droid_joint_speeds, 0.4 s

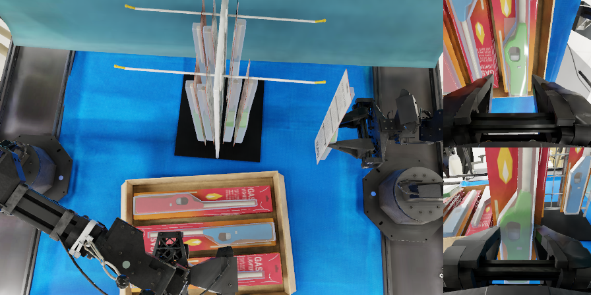R joints -86 -6 76 87 85 -154, 111 -248 161, -8 99 -10, 99 7 -9, 36. L joints -26 18 -5 -2 77 -30, -199 70 160, -4 0 -100, -100 -9 3, 50. Camera -141 -16 916, 27 1 -96, 6 -100 1

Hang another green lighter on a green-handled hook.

[0.18, 0.04, -0.07, 0.29, -0.01, -0.15, 1.00, -0.03, 0.04, -0.01, 0.02, 0.00, -0.07, 0.29]
